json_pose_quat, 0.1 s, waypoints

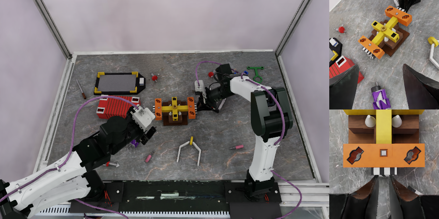R 364 -116 52, -3 78 -62, 100 3 -1, 14. L 214 91 213, 72 -62 -32, -69 -67 -26, 63. Camera -172 6 956, 50 3 -86, 1 -100 -3
{"right": {"position": [0.364, -0.116, 0.052], "rotation": [0.316, -0.626, -0.646, -0.301], "gripper": 0.014}, "left": {"position": [0.214, 0.091, 0.213], "rotation": [0.124, 0.715, -0.385, 0.570], "gripper": 0.063}}

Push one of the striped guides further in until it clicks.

{"right": {"position": [0.364, -0.099, 0.056], "rotation": [0.317, -0.615, -0.655, -0.305]}, "left": {"position": [0.214, 0.092, 0.212], "rotation": [0.124, 0.714, -0.384, 0.572], "gripper": 0.064}}
